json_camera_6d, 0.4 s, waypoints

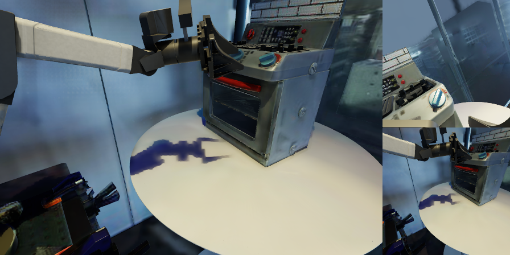R 114 -174 503, 99 -11 -10, 2 77 -64, 73. Camera 434, -2 -89 -46
{"arm": {"position": [0.114, -0.174, 0.503], "rotation": [-0.145, -0.629, -0.764, 0.020, 0.770, -0.638], "gripper": 0.073}}

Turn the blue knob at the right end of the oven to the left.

{"arm": {"position": [0.131, -0.181, 0.502], "rotation": [-0.160, -0.633, -0.758, 0.027, 0.765, -0.644], "gripper": 0.035}}
